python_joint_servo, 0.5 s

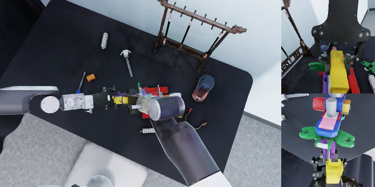R joints 116 29 -120 -88 -130 -3 -51, 438 26 266, 1 53 -85, -80 -50 -32, 26. L joints -81 65 109 -118 -59 5 6, 441 75 205, 60 -68 -42, -80 -54 -25, 28. Camera 321 -96 1029, 21 11 -97, 48 -88 0
right.servo_j([2.030, 0.500, -2.095, -1.533, -2.265, -0.055, -0.892])
right.gripper.move(0.026)
left.servo_j([-1.415, 1.132, 1.905, -2.061, -1.032, 0.083, 0.105])
left.gripper.move(0.028)

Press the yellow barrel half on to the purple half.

right.servo_j([1.983, 0.389, -2.099, -1.385, -2.247, -0.016, -0.971])
right.gripper.move(0.000)
left.gripper.move(0.000)
